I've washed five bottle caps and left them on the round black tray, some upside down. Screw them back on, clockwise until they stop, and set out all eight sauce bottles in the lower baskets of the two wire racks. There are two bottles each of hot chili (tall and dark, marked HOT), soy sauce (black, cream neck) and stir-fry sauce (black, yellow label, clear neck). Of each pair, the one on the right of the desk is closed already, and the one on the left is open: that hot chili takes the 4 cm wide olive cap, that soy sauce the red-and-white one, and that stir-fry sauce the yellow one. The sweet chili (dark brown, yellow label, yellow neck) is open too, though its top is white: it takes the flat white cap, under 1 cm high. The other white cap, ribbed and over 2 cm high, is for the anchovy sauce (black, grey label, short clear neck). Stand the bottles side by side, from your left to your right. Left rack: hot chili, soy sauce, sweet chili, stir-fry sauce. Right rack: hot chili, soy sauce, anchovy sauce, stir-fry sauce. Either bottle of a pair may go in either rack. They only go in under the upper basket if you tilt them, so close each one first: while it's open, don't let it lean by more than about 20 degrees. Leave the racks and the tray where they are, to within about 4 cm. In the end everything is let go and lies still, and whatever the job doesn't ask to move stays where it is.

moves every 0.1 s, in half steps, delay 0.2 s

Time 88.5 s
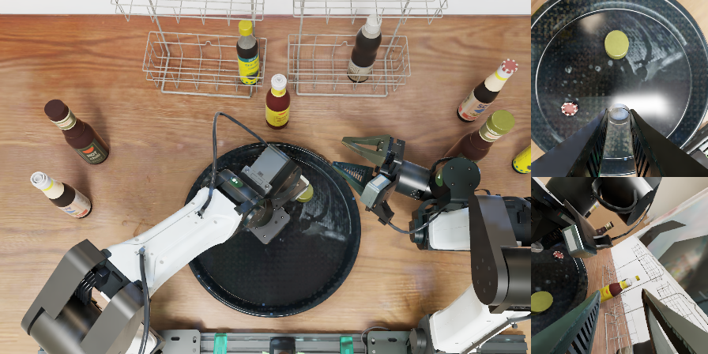C571 R529677319405498531514408537053 L503709305535592519567490426029

R428494430561456489500 L512404490539546399500
R438496458542472494500 L512398480542552399500
R446494482527484499500 L507394471542558399500
R465490498517494499500 L504398463539566412500
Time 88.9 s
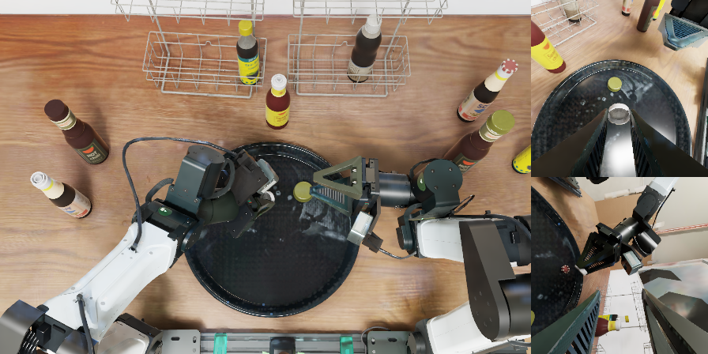C571 R517677306400500504500400508053 L503693312582547533544485412029

R478490508511498501500 L499414454529570425500
R486488511508502501500 L502442449515566449500
R489490512506502501500 L505470449496558470500
R489492512 L517486461486540486500
